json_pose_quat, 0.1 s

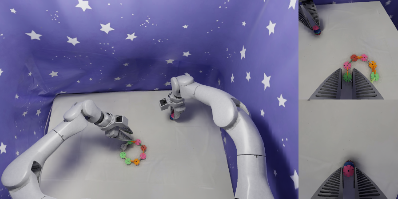R 576 -112 47, -1 0 -100, 96 28 -1, 29. L 439 138 111, -6 -49 -87, -99 12 0, 28. Camera 20 60 1281, 47 -3 -88, -5 -100 0
{"right": {"position": [0.576, -0.112, 0.047], "rotation": [0.002, -0.601, -0.799, 0.003], "gripper": 0.029}, "left": {"position": [0.439, 0.138, 0.111], "rotation": [0.193, 0.640, -0.723, 0.171], "gripper": 0.028}}

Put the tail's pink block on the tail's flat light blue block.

{"right": {"position": [0.577, -0.109, 0.043], "rotation": [0.001, -0.601, -0.799, 0.001], "gripper": 0.027}, "left": {"position": [0.440, 0.138, 0.111], "gripper": 0.030}}
